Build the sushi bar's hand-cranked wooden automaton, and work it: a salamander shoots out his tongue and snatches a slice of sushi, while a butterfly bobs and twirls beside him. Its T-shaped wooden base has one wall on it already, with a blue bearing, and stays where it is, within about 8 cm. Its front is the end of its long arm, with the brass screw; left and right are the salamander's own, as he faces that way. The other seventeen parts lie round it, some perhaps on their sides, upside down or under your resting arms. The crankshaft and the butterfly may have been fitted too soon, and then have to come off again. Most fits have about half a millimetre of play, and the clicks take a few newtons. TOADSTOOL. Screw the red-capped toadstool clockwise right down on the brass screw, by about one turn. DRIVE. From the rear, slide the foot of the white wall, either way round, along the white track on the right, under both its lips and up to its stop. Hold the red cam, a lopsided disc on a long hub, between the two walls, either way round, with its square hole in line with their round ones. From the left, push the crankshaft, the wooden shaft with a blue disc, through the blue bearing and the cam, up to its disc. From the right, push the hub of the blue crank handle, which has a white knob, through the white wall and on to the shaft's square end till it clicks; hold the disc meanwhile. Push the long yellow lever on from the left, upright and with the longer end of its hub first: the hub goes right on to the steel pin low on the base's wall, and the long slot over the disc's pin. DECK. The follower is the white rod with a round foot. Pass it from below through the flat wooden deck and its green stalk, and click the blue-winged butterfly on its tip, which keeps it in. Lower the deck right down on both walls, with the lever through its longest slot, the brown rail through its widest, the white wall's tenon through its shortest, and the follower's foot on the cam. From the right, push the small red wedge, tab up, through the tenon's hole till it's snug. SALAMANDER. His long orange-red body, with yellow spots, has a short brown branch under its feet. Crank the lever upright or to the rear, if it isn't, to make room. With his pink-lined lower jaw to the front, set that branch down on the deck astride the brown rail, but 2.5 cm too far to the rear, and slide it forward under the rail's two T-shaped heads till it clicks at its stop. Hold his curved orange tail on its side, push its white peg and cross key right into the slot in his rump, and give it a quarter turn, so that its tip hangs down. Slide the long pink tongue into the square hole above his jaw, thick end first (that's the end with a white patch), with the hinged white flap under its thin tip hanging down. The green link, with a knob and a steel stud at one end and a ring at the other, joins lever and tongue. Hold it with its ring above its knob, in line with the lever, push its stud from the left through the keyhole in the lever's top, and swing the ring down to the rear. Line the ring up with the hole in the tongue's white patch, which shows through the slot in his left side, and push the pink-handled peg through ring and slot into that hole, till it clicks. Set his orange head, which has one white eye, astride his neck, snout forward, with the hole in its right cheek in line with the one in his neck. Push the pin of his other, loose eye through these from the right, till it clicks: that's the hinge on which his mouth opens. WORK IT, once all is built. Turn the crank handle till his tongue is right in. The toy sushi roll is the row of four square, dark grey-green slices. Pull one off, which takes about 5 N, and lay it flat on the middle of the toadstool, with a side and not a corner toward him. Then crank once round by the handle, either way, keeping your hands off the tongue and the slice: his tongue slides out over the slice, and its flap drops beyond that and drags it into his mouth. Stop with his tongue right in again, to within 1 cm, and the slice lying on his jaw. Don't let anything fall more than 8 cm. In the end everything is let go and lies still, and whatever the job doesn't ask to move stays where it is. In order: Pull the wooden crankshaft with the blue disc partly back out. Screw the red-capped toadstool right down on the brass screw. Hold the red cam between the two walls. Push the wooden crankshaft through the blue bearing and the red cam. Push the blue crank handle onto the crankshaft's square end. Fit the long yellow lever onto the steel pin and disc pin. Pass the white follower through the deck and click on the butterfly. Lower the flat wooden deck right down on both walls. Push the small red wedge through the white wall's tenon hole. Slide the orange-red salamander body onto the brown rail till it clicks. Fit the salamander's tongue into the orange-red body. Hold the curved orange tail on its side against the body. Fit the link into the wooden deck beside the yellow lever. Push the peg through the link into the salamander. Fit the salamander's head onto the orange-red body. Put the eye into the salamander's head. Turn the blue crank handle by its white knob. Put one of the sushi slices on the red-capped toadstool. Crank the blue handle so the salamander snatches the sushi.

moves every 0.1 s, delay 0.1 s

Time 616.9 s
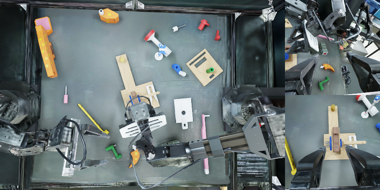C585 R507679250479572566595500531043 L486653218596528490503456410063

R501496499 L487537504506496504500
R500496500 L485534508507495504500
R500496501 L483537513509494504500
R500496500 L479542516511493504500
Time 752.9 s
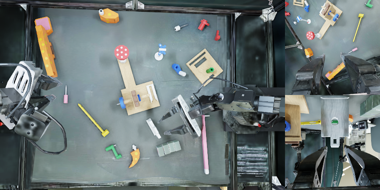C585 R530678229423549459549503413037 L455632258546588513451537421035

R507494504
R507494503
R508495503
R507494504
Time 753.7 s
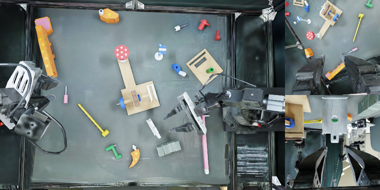C585 R533676231423549459549503413037 L455632258546588513451537421035

hold
hold
hold
hold
hold
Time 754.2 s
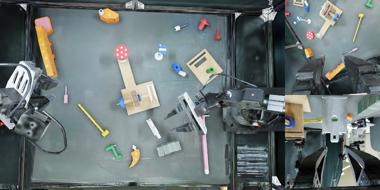C585 R534675231423549459549504413037 L455632258546588513451537421035

hold
R501498485500492500492
R503497470501484499492
R505497460502479498500
R507498456503476497500
R510499459503476496500
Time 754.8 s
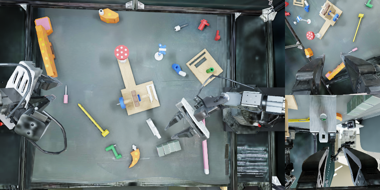C585 R536675221434551445565502424030 L455632258546588513451537421035

R512500462504476496500
R514503465505477495500
R516505467506477494500
R518507471507478494500
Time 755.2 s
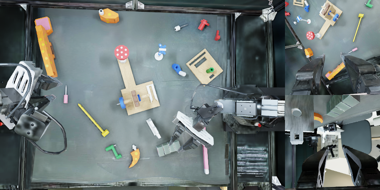C585 R542676209455558432583500444030 L455632258546588513451537421035

R519508474508478494500
R519508478509479493500
R520509481510479493500
R520511486512480493500
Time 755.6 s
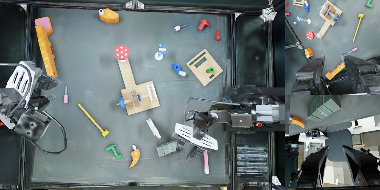C585 R550679202478568430594496466030 L455632258546588513451537421035

R519512488513480494500
R518512492514481494500
R517512495514482494500
R515512499515483494500
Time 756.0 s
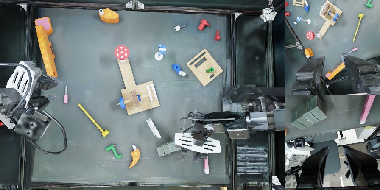C585 R557684200499580440599490486030 L455632258546588513451537421035

R513512502516484495500
R510512505517485496500
R508511507518485497500
R505511509519485498500
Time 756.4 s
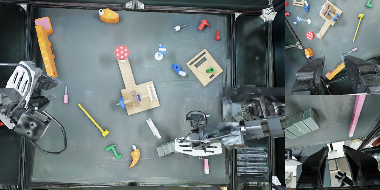C585 R562688202514590458599485500030 L455632258546588513451537421035

R503510510519486498500
R498508511520487500500
R495507512520487501500
R492506512520487503500
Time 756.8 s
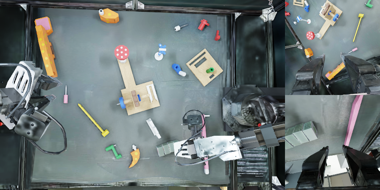C585 R563692207521596483598481511030 L455632258546588513451537421035

R490506513521488503500
R486504512520488505500
R485503511520488506500
R482502509520488507500
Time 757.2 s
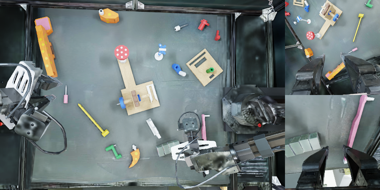C585 R560694212518598509596481518030 L455632258546588513451537421035

R479502507520488508500
R476500505519488510500
R475499503518487510500
R474497500518487511500
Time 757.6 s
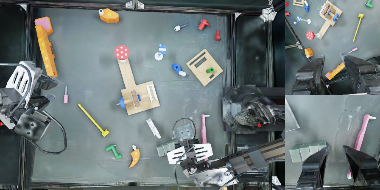C585 R554695216506594533595484527030 L455632258546588513451537421035

R472495498518488513500
R470493494517487514500
R469492492516487514500
R469492489514488514500
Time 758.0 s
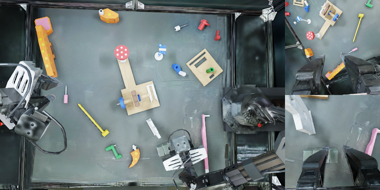C585 R545694216488585552593491536030 L455632258546588513451537421035

R472492488511489513500
R477492489509490511500
R484493491505493508500
R487497495503495506500
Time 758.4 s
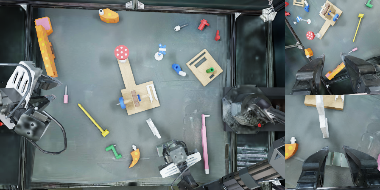C585 R538693214473576559590497544030 L455632258546588513451537421035

R488500496502496505500
R489502497502496504500
R489501498502496504500
R489501499502496504500
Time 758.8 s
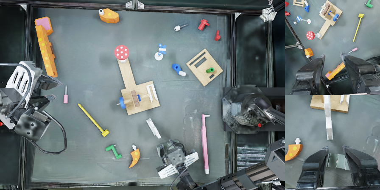C585 R535694214469574560588500547030 L455632258546588513451537421035

R490502499502496504500
R492502499502497503500
R495501500502498502500
R497500499
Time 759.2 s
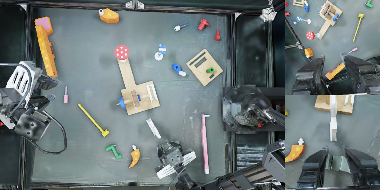C585 R533695214465572560587501549030 L455632258546588513451537421035

R497498499
R498499499
R497498499
R498499499
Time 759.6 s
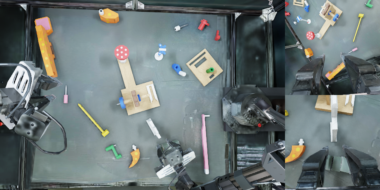C585 R533695214465571560587501549030 L455632258546588513451537421035

hold
hold
hold
hold
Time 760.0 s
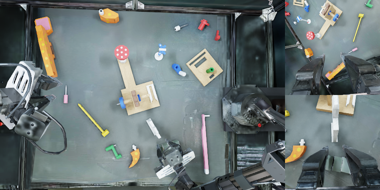C585 R532695214464571560587502550030 L455632258546588513451537421035

R497509506
R493519514502499499500
R491523521
R489523523
R491519519
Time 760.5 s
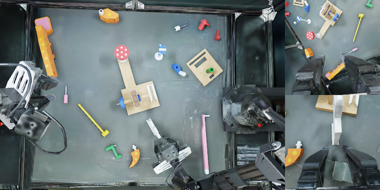C585 R530702218463571561586501551030 L455632258546588513451537421035

R493514515
R497508510500500500470
R499503506500501500470
R500501504500501500485
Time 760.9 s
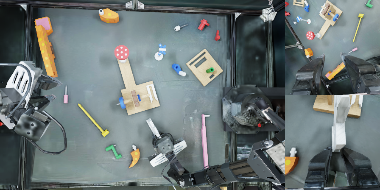C585 R528705221463570561586501551009 L455632258546588513451537421035

R501501503500501499491
R500501503500501500491
R500501503500501500491
R500489503
R501478503
R500467502
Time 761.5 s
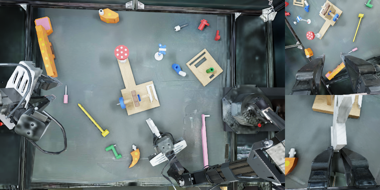C585 R528704223465570562586499550009 L455632258546588513451537421035

R498461499
R497471497
R496482497
R496489496
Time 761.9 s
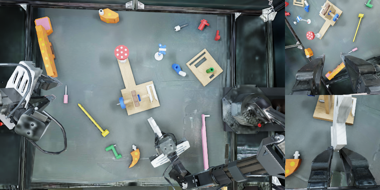C585 R529697223466570562587498550009 L455632258546588513451537421035

R496491497
R496491497
R496491496
R497493497
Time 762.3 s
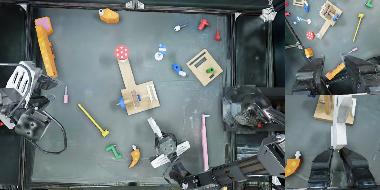C585 R528696223465570562587499550009 L455632258546588513451537421035

R498496498
R499497499
hold
hold
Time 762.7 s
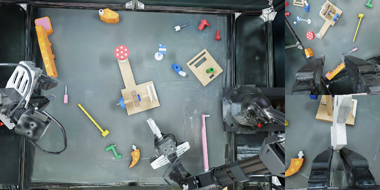C585 R528694222464570561586500550009 L455632258546588513451537421035

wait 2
R505500511500505499491 L514505500500505505507
R509500521501511498491 L528510500501510509507
R510500523501512499491 L528507501500509508500
R510505524501512499491 L530507502499509507500
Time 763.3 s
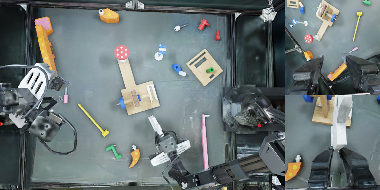C585 R529694227470570565590499543009 L462636258539592509441533426042

R512510524500512498491 L533509502498511507500
R512511523501511498491 L531509502498510506500
R509515518501507498491 L531511504498510506500
R507520512501503498491 L533514504498511506500
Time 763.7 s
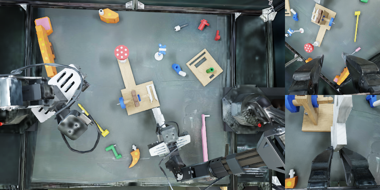C585 R531695234478571567595500532009 L472642258531595503428525435042

R505522509 L532515505497510506500
R505517507502500497491 L531516505496510505500
R505512505502500498491 L531518506496510504500
R505509504 L531520507496511504500
